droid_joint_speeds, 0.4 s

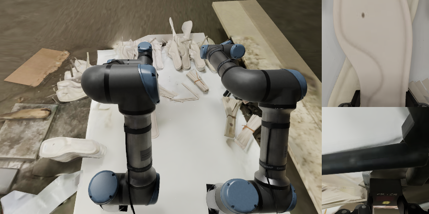R joints -85 -139 -63 -108 67 -26, 622 -431 36, -55 -45 -70, 63 -77 0, 37. L joints -87 -123 -94 -54 90 -22, 650 159 13, -1 0 -100, 42 -91 0, 64. Camera -98 40 929, 54 2 -84, 6 -100 1

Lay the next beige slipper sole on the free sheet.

[0.04, 0.04, 0.01, -0.06, 0.02, 0.03, 0.80, -0.01, 0.24, -0.16, -0.07, 0.00, -0.01, 0.49]
